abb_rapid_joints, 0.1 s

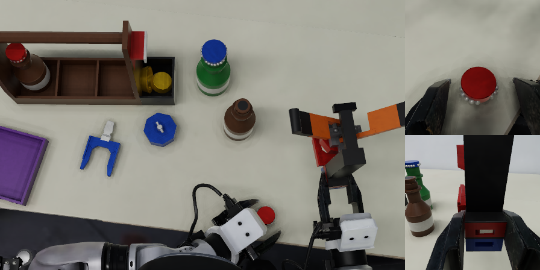R joints 21 -57 24 -27 34 -29 -21, 254 -180 124, 98 21 0, 21 -98 0, 30. L joints -32 27 -75 -21 -42 23 35, 194 -89 9, 56 -67 -49, -76 -65 1, 58. Camera 80 3 967, 25 3 -97, 11 -99 0
T_ROB_R: MoveAbsJ [21.3,-56.6,24.3,-26.6,34.3,-28.9,-21.4], vmax, fine, tool0;
T_ROB_R: g_MoveTo 29.9;
T_ROB_L: MoveAbsJ [-31.9,27.3,-74.7,-20.8,-42.1,23.2,35.4], vmax, fine, tool0;
T_ROB_L: g_MoveTo 58.0;

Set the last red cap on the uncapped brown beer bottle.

T_ROB_R: g_MoveTo 0.0;
T_ROB_L: MoveAbsJ [-32.2,27.0,-74.7,-19.5,-41.3,22.8,35.2], vmax, fine, tool0;
T_ROB_L: g_MoveTo 53.0;
